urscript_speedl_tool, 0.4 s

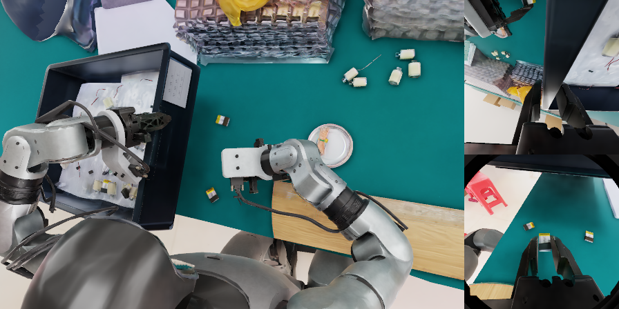R -236 631 62, -87 49 -7, -7 2 100, 18. L -316 484 144, 31 88 37, -95 27 17, 20. Camera 703, -35 93 14, 94 35 0

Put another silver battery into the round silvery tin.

speedl(in_tool([0.001, -0.001, 0.000, 0.00, 0.01, 0.00]), a=5) # right
rq_move(218) # right
speedl(in_tool([0.000, 0.000, 0.000, 0.00, 0.00, 0.00]), a=5) # left
rq_move(255) # left
